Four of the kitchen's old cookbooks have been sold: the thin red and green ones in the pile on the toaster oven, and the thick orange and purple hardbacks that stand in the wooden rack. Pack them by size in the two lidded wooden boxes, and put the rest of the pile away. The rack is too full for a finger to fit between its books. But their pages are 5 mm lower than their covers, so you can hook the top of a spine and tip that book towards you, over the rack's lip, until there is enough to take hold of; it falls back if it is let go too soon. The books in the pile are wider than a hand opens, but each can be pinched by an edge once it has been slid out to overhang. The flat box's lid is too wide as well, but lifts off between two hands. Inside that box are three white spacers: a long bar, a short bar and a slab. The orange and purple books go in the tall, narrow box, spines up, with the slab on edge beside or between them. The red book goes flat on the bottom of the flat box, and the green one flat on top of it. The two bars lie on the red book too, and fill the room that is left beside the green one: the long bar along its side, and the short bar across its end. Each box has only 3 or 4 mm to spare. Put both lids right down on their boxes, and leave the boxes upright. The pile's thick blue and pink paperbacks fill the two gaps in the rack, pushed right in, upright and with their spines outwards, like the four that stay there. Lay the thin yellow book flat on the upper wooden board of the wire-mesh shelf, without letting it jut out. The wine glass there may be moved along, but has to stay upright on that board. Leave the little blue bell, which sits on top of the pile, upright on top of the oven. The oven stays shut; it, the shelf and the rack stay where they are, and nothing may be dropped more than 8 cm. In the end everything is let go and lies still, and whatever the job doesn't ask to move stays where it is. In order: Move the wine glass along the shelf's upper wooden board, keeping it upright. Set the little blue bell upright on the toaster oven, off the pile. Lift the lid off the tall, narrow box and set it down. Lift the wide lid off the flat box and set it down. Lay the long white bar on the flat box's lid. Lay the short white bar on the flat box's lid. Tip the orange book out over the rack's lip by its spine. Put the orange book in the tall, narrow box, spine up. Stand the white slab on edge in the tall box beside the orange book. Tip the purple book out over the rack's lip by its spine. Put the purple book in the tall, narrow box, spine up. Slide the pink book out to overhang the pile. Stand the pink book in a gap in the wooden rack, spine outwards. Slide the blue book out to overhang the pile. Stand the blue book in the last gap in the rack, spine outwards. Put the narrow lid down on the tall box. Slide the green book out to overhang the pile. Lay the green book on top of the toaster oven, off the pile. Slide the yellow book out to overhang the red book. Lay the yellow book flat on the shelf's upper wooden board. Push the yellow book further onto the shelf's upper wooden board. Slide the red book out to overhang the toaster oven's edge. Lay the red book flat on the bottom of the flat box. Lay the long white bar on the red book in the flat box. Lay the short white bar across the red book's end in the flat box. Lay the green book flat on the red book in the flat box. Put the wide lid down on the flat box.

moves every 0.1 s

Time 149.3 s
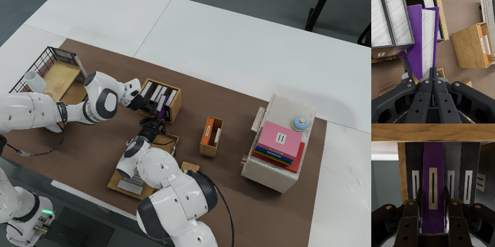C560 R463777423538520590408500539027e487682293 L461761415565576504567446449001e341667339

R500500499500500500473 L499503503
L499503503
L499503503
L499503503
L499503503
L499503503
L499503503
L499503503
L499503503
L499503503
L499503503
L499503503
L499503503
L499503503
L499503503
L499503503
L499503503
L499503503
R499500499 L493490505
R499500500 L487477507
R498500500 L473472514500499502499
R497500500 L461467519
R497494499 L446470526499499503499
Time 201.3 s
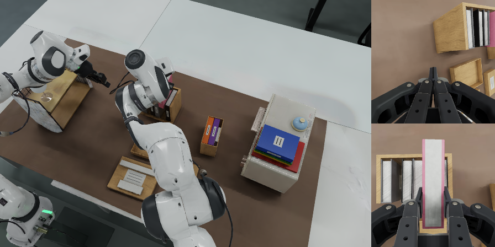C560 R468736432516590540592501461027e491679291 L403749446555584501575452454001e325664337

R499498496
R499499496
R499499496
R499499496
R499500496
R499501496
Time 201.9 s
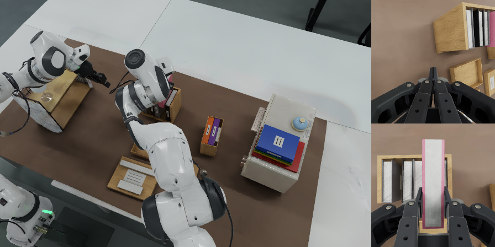C560 R468735432516590540592501461027e491679291 L403749446555584501575452454001e325664337

R499502497
R499503497
R499503497
R499503498
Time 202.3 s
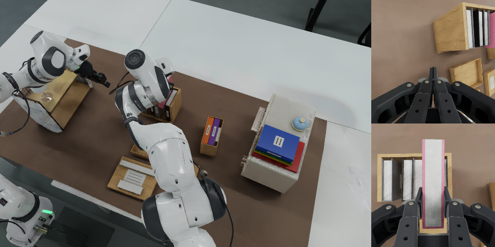C560 R468735431516590540592501461027e491678290 L403749446555584501575452454001e325664337

R500502499
hold
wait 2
R500509502
R500516502501500500490
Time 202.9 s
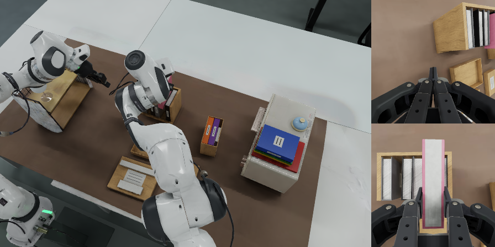C560 R468736431516590540592501461027e491678290 L403749446555584501575452454001e325664337

R500522503
R500525504502500499490
R500523505
R500522505503500498490
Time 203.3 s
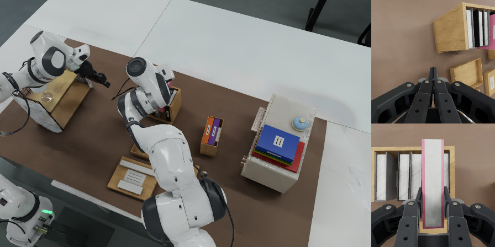C560 R467744431515590540592502461027e491678290 L403749446555584501575452454001e325664337

R500522506503501498490
R500523506503501497490
R500523506502500497490
R500521506502500497490
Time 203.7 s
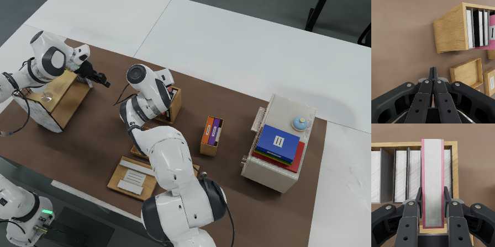C560 R467750430516589542592501461027e491678290 L403749446555584501575452454001e325664337

R501519507
R502514508
R502512509
R502512509
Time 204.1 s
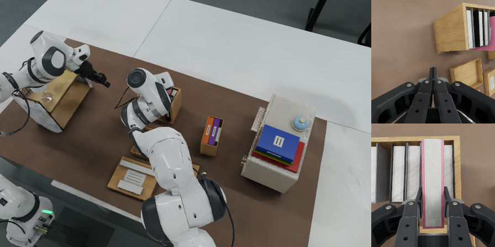C560 R467753430516589542592501462027e491678290 L403749446555584501575452454001e325664337

R502513510502501497490
R502515510502501497490
R502516510502501497490
R502513510
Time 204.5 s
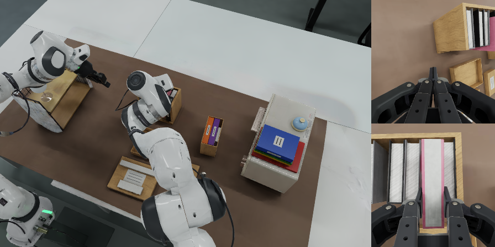C560 R467755430517589543592501462027e491678290 L403749446555584501575452454001e325664337

R503509510
R503506511
R503504511
R503504511
R503504511
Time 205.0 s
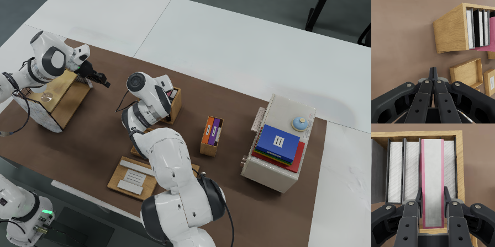C560 R467757430517589543592501462027e490678290 L403749446555584501575452454001e325664337

R503504511
R503503510
R502500508
R502498506
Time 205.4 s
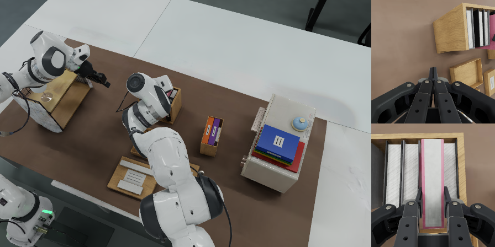C560 R467758432519588544592500461027e489680292 L403749446555584501575452454001e325664337

R501496503
R500496501
R499496500
R499496500
R500496500
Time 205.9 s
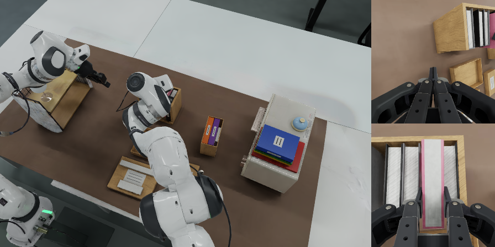C560 R467758433519588544592500461027e489680292 L403749446555584501575452454001e325664337

R499496499
R499498499
R499499498
R499500498
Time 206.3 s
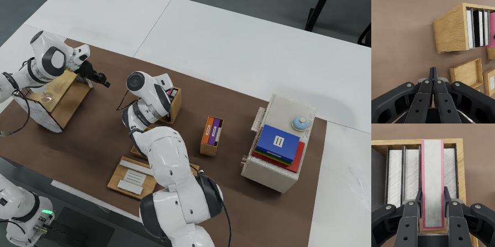C560 R468757433519588544592500460027e489680292 L403749446555584501575452454001e325664337

R499501497
R499501497
R499501497
R499501497
R499501497
R499501497
R500502501
R501502503
R502503505
R503503508
R504504511
R505505513
R505505513
R505505513
R505505512
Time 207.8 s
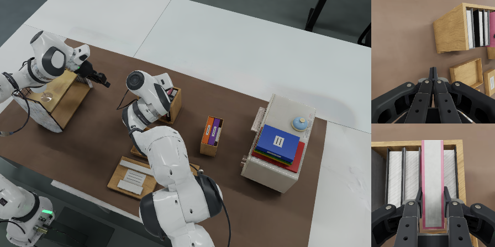C560 R468757434520588544592499460027e489681293 L403749446555584501575452454001e325664337

R505505511
R505505511
R505505511
R504505510
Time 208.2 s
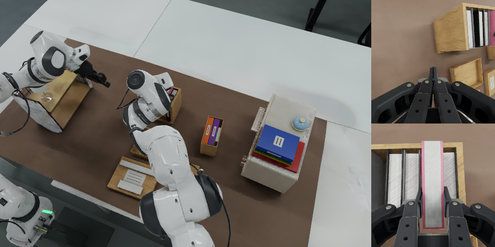C560 R468757435520587544592499460027e489681293 L403749446555584501575452454001e325664337

R503505507
R502504504
R500503502
hold
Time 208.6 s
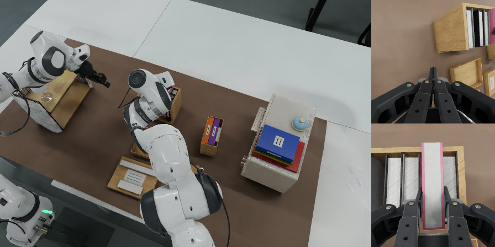C560 R469758436520588544592499461027e489683295 L403749446555584501575452454001e325664337

hold
hold
hold
hold
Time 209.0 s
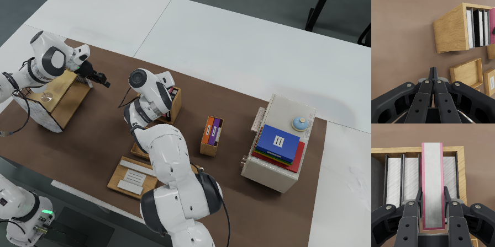C560 R469758437519588544592499461027e489683295 L403749446555584501575452454001e325664337

R500501499500500501514
R500501499500500501506
R500501499500500500506
R498501499
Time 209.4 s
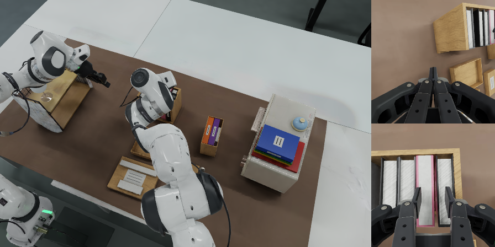C560 R471758437520588544592500460034e490683295 L403749446555584501575452454001e325664337

R493500498
R490500498
R491500498
R492500498
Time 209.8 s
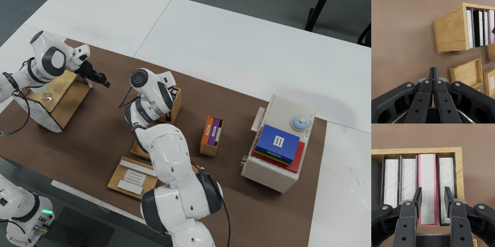C560 R470758437519588544592500460033e490683295 L403749446555584501575452454001e325664337

R496500499
hold
hold
R502500500
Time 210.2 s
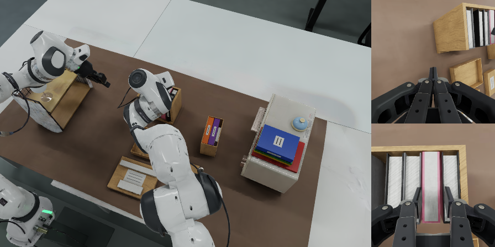C560 R469758436519588544592500461033e489683295 L403749446555584501575452454001e325664337

R502500500500500500511
R502500500500500500511
R502500500500500500510
hold
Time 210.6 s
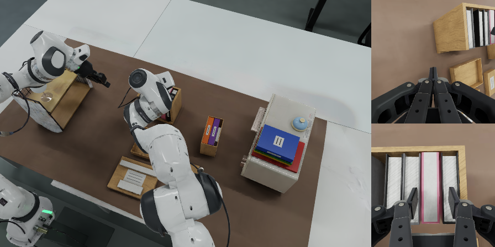C560 R469758437519588544592500461044e489683295 L403749446555584501575452454001e325664337

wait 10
R507483496
R514466492499500501500
R526463485498501502500
R537465478497501503500
R543473471496502504500
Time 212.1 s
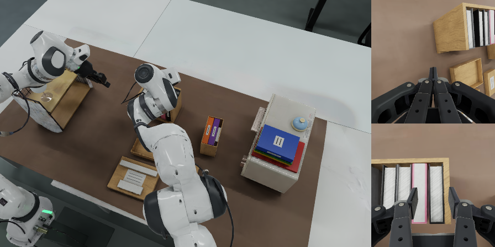C560 R476750436518588544592501461044e492680292 L403749446555584501575452454001e325664337

R533485472496501503500
R532489469495501503493
R531490468495501503493
R535489466495501503494
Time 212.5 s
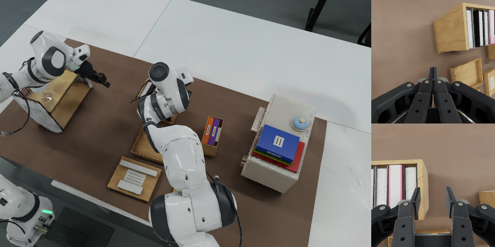C560 R487747431516590542592502460037e497675287 L403749446555584501575452454001e325664337

R528489471496501503500
R530488469496501503500
R531487468496501503500
R536487466495501503500
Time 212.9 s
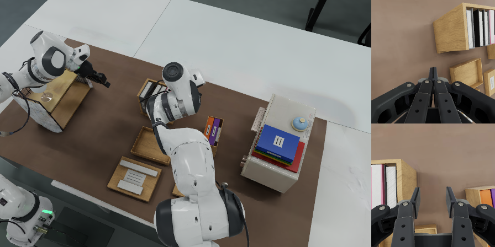C560 R495745426515591540591503459037e500672283 L403749446555584501575452454001e325664337

R528489470496501503500
R530488469496501503493
R531488468495500503493
R535487466495500504494
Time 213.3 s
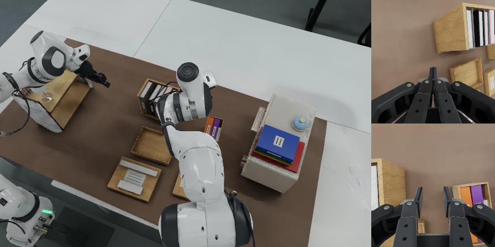C560 R507742420512592537591505458030e504669278 L403749446555584501575452454001e325664337

R528489471496500503500
R529488470496501503500
R529488468495501503500
R533487466495501504500
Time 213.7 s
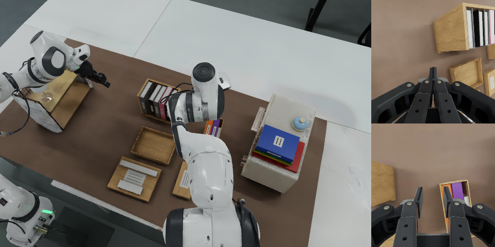C560 R517739415511593535590505457030e507667274 L403749446555584501575452454001e325664337

R526488471496501503500
R528488471496501504494
R528488470496500504494
R533487468495500504494
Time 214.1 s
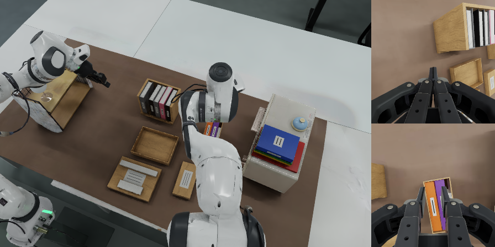C560 R526737410509594533590507457024e509666270 L403749446555584501575452454001e325664337

R525488472496500503500
R526488471496500504500
R526487470496500504500
R531487468496501504500
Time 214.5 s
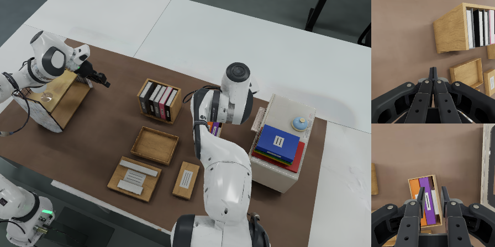C560 R538734404507595530589507456024e511665267 L403749446555584501575452454001e325664337

R524488473497501504500
R525487472497500504494
R526487471496500504494
R531486469495500504495
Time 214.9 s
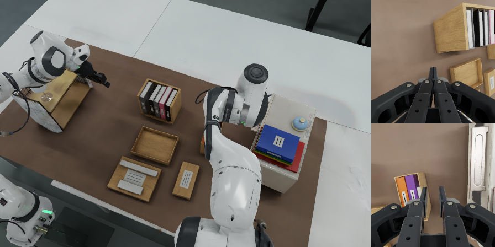C560 R548732398505596528589508455018e513664265 L403749446555584501575452454001e325664337

R524488475496500504500
R525485476497500504500
R526484476497500504500
R531483474496501504500
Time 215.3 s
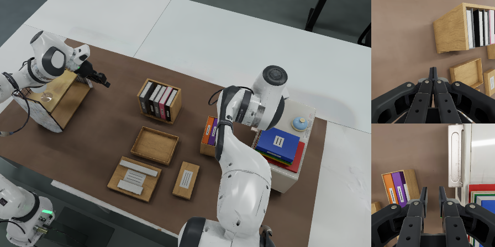C560 R558730392503597525588509454018e515664263 L403749446555584501575452454001e325664337

R524485478496501504500
R525484478496500504493
R527484478496500504493
R532483476496500505494
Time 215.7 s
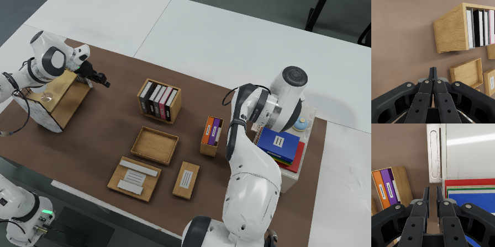C560 R566727387501597523588510453011e516664263 L403749446555584501575452454001e325664337

R525486482497500504500
R527487483497501504500
R529488483496501504500
R534487481495500504500
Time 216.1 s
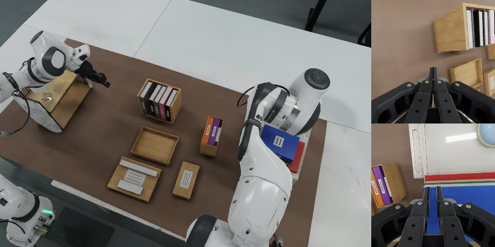C560 R576723381498598522587512452011e518664262 L403749446555584501575452454001e325664337

R528490487496500503500
R530489487496500503494
R531490487495501503494
R535488484495501504494
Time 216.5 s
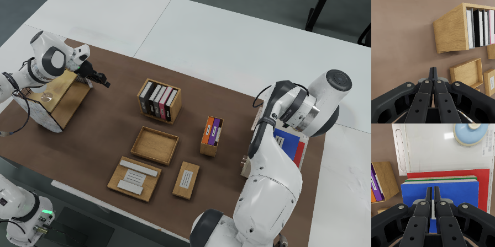C560 R587720374496598519586513451006e520665264 L403749446555584501575452454001e325664337

R529490488496500503500
R531489487496500503500
R532489486495500504500
R536487483495501504490
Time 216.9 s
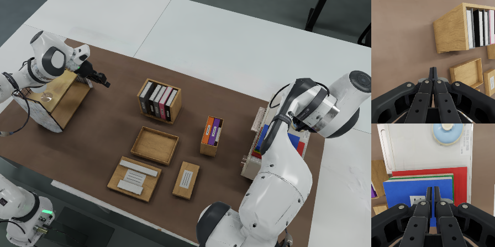C560 R597718369493598517586514451005e524666268 L403749446555584501575452454001e325664337

R529489488495501503494
R529493485495499503495
R528497481495498504500
R522499483495498504500
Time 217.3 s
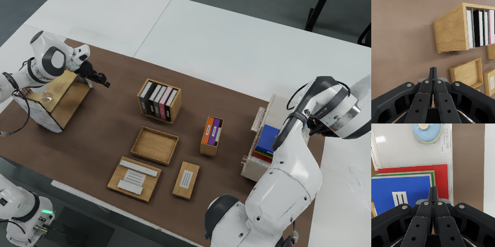C560 R606716363491599514586515451000e528669272 L403749446555584501575452454001e325664337

R510509479495496504500
R497519476495494505500
R488522477496493505500
R483527477496494504500
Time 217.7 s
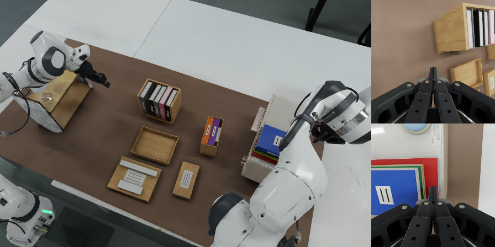C560 R608722358487599510588516454000e529670272 L403749446555584501575452454001e325664337

R481525478497495503500
R482520480498496502500
R482517485498497501500
R483513489
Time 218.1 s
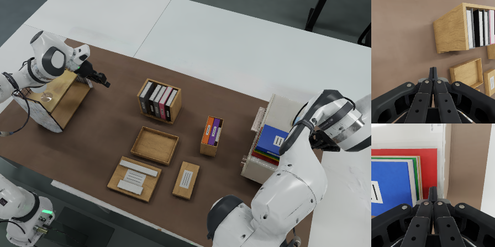C560 R606729355483598509588519457000e528668270 L403749446555584501575452454001e325664337

R485512492
R487507493
R489505494
R490504494
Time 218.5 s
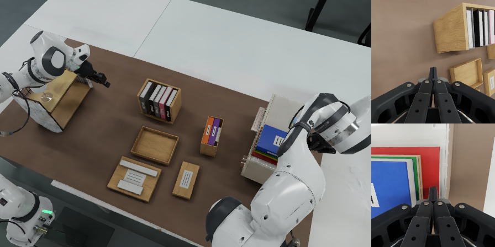C560 R605733355483598508588519457000e528668270 L403749446555584501575452454001e325664337

R490505493
R490506493
R489506493
R490503493
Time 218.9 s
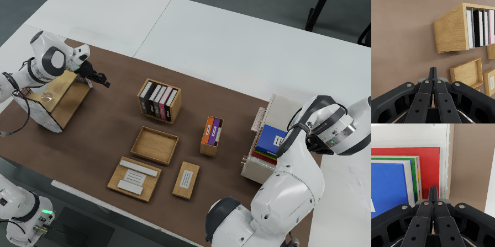C560 R604736355483598508588519457000e527668269 L403749446555584501575452454001e325664337

R490500493
R491497493
R491495493
R492495493
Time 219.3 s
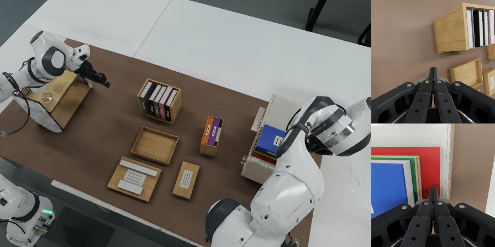C560 R604737355483598508588519457000e527668269 L403749446555584501575452454001e325664337

R492495493
R492496494
R494497496
R497499498
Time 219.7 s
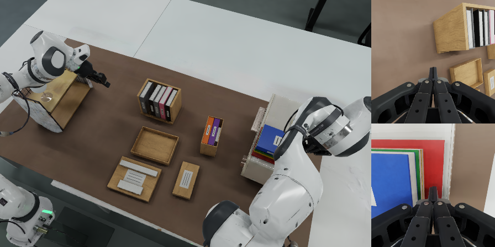C560 R602735353484598507589518459000e526667267 L403749446555584501575452454001e325664337

hold
R501501501
R502502502
R502501502
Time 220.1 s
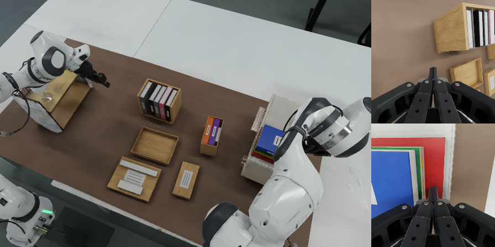C560 R602735353484598507589518458000e526666266 L403749446555584501575452454001e325664337

R502501502
R502501501
R502501501
R502501501
R502501501
R502501501
R496501504
R491501507
R486501509
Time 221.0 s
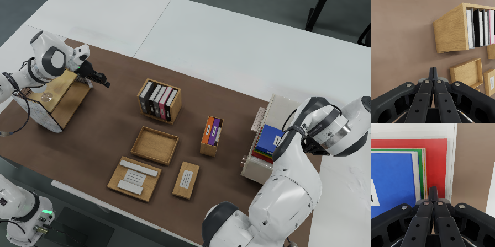C560 R601735354484598507589518458000e525666266 L403749446555584501575452454001e325664337

R482501510
R481500509
R480500507
R483499504
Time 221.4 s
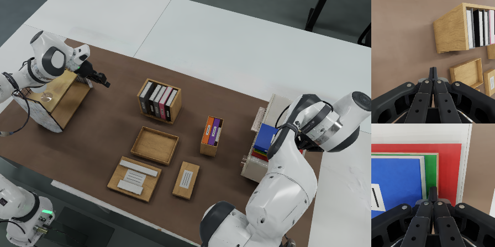C560 R597736358485599506589516457000e525666267 L403749446555584501575452454001e325664337

R482498503
R482498501
R482497501
R484497500
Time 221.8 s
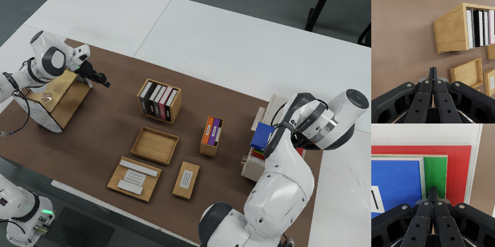C560 R594736359485599506589516457000e524666267 L403749446555584501575452454001e325664337

R484497499
R484497499
R483497500
R482497500
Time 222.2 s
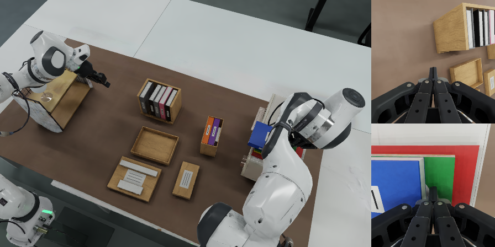C560 R592736361485599506589516457000e523666267 L403749446555584501575452454001e325664337

R485497499
R488496498
R490496496
R492496496
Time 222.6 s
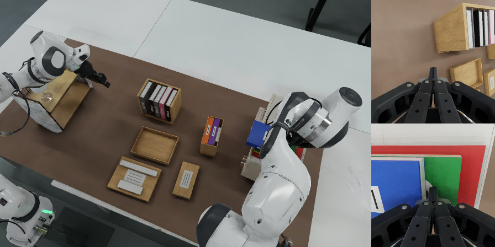C560 R590736361485599506589516457000e523666266 L403749446555584501575452454001e325664337

R492497496
R492497496
R492497496
R494497497
R496498498
